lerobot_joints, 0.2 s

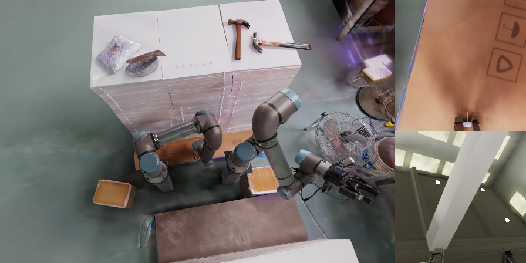R joints -60 -93 132 -247 -86 337, -333 -644 1205, -72 -50 47, 35 -86 -38, 62. L joints 16 1 96 -187 -90 2, 257 -137 148, 0 1 -100, 97 26 0, 10. Camera -340 44 2097, 38 -5 -92, -12 -99 0
{"right_j1.pos": -59.9, "right_j2.pos": -92.8, "right_j3.pos": 131.8, "right_j4.pos": -246.6, "right_j5.pos": -85.9, "right_j6.pos": 337.1, "right_grip.pos": 71, "left_j1.pos": 16.0, "left_j2.pos": 1.4, "left_j3.pos": 96.3, "left_j4.pos": -186.8, "left_j5.pos": -89.6, "left_j6.pos": 1.8, "left_grip.pos": 12}

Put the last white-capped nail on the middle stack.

{"right_j1.pos": -59.9, "right_j2.pos": -92.8, "right_j3.pos": 131.8, "right_j4.pos": -246.6, "right_j5.pos": -85.9, "right_j6.pos": 337.1, "right_grip.pos": 71, "left_j1.pos": 16.2, "left_j2.pos": 0.6, "left_j3.pos": 96.5, "left_j4.pos": -185.2, "left_j5.pos": -89.9, "left_j6.pos": 1.9, "left_grip.pos": 0}
